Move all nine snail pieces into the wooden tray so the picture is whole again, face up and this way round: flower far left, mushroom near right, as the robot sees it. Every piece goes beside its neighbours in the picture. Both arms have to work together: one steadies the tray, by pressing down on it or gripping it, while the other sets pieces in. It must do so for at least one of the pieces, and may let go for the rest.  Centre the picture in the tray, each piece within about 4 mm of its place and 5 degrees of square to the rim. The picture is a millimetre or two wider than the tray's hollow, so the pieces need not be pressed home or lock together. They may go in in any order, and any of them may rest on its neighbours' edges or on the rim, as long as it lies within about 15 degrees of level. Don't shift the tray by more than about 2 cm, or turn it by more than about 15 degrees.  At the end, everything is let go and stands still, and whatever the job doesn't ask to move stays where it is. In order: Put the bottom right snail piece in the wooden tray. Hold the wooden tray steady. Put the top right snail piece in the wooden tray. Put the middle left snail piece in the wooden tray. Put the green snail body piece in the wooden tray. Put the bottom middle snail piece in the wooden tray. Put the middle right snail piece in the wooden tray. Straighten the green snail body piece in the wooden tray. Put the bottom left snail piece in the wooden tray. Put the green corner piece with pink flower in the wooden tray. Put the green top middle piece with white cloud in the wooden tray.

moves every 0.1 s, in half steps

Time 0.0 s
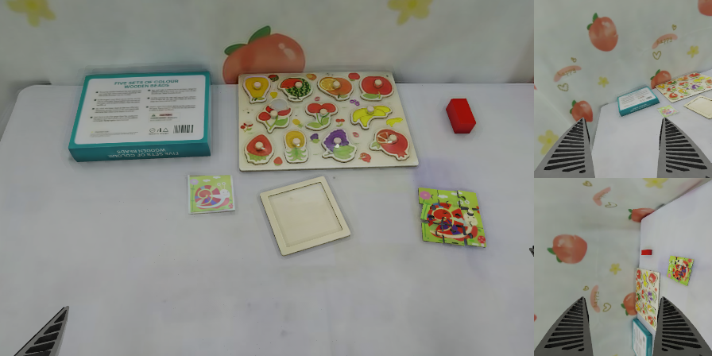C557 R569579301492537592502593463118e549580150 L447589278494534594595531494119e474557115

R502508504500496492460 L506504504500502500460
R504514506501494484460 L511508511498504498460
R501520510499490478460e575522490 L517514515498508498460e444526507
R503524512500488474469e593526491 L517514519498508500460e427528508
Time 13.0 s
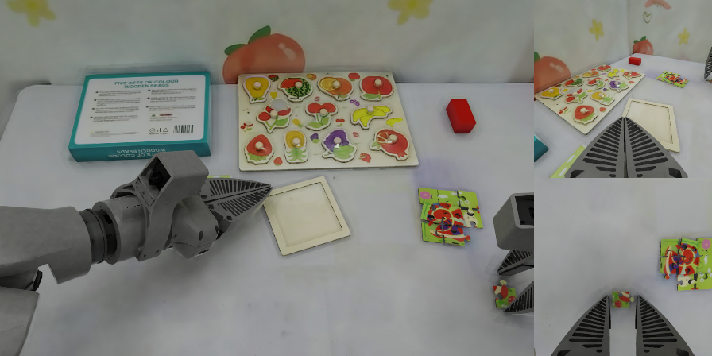C557 R588641299500600501512499599043e634530237 L507637333571548551558500419000e433589206

R502516502
R502512502
R500508502
R500506502
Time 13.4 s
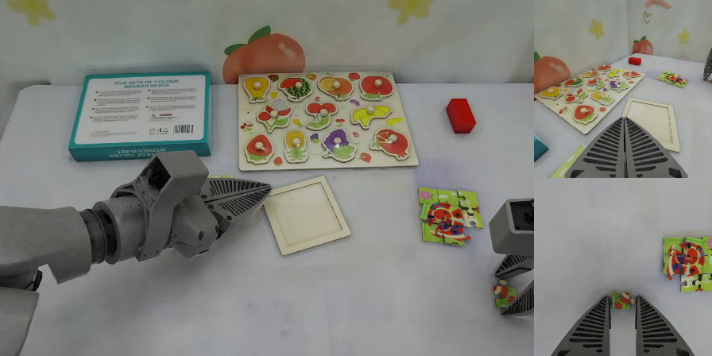C557 R588643299500600501512499599044e633531238 L507637333571548551558500419000e433589206

R500506502
R500504502
R500504502
R500504502500500502489
R500504502500500502489
R500504504500500500493
R498502504
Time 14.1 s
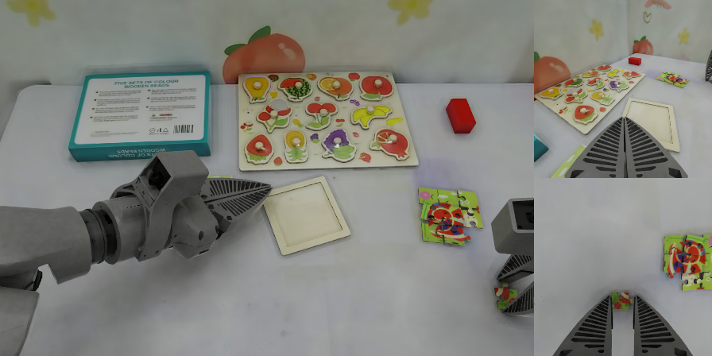C557 R588643299500600500513500599036e634531238 L507637333571548551558500419000e433589206

R498500504
R498502504
R498498504
R498492504
R498486504
R498480504
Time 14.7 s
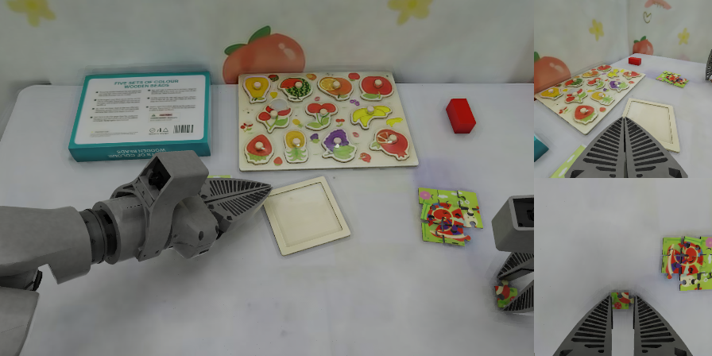C557 R588642299500600500512500599036e634530238 L507636333571548551558500419000e433589206

R500474502
R500470502
R502476502
R502486504
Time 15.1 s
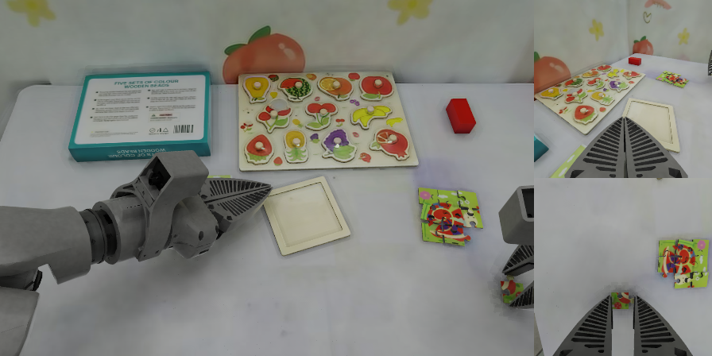C557 R588637299500600500512500599036e634529237 L507636333571548551558500419000e433589206

R502494502
hold
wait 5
R490498505500496500500 L500506500
R479496509 L498514500
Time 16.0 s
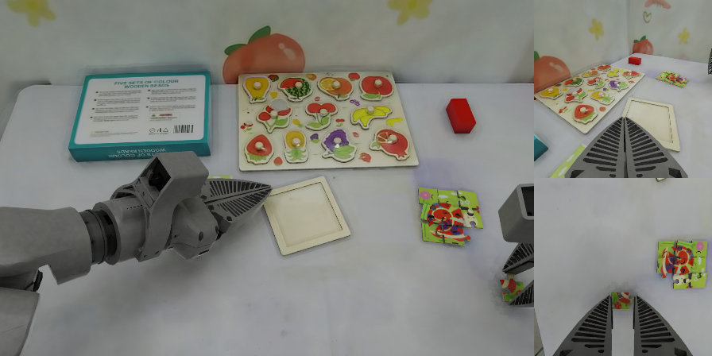C557 R587637300500600500511500599036e634529238 L507637333571548551558500419000e433589206

R471498514500494500500 L498512500
R469498516500494498500 L498508500
R469500512498494498500 L500506500
R469500510498494500500 L500506500
